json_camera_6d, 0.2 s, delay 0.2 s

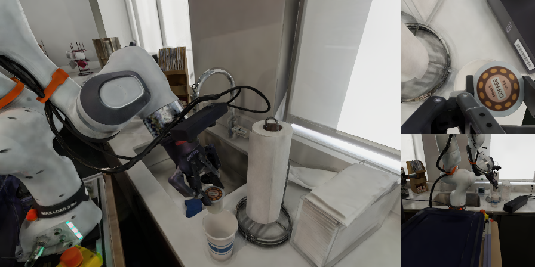R 28 134 456, 51 85 15, -57 47 -68, 49. Camera 550, -8 -87 -48
{"arm": {"position": [0.028, 0.134, 0.456], "rotation": [0.640, -0.261, -0.723, -0.572, 0.466, -0.675], "gripper": 0.049}}

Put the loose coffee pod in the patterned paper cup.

{"arm": {"position": [0.037, 0.161, 0.470], "rotation": [0.659, -0.253, -0.708, -0.575, 0.438, -0.691], "gripper": 0.009}}
